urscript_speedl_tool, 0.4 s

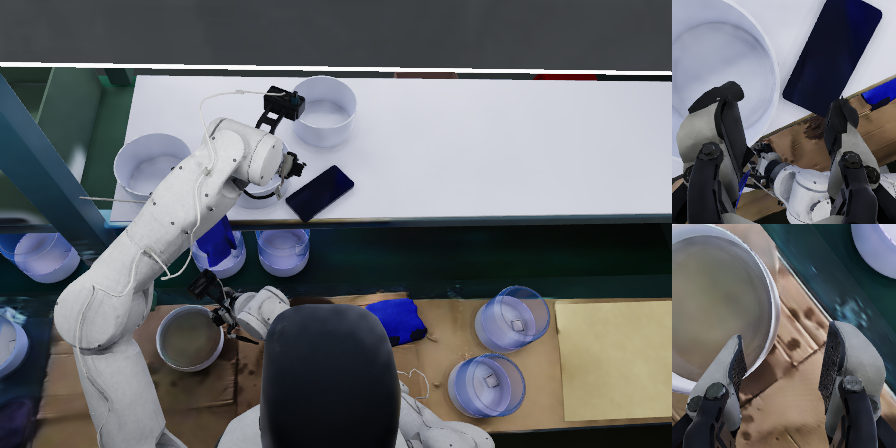R -214 1210 407, -55 77 32, 55 6 83, 51. L -42 775 554, 22 82 52, 93 -1 -38, 52. Camera 1354, 6 88 48, 100 -7 0

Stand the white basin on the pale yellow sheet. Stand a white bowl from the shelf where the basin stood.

speedl(in_tool([0.020, -0.014, 0.033, 0.00, 0.00, 0.00]), a=5) # right
rq_move(147) # right
speedl(in_tool([0.004, -0.010, 0.037, 0.00, -0.03, -0.03]), a=5) # left
rq_move(147) # left
